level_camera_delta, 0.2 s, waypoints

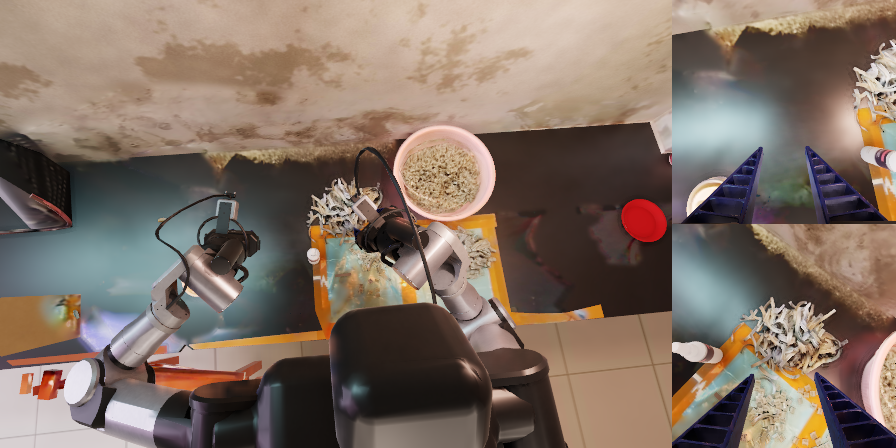R 72 936 244, -39 79 47, 71 -6 70, 62. L -237 939 216, 0 84 54, 100 4 -6, 44. Camera 1121, 0 97 24, 100 0 0

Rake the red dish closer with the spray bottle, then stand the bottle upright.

R440511472492478492499 L444498519509479499499
